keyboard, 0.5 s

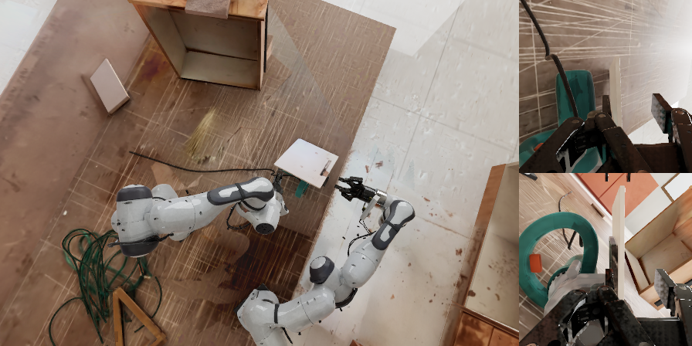R 368 1287 163, -91 8 40, 22 -73 64, 45. L 75 1229 196, 20 68 70, 22 -73 65, 45. Camera 1501, -1 99 16, 100 1 0

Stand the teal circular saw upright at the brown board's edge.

R> a17 r4 s2 i1 q2 j2 L> d4 f14 w11 l1
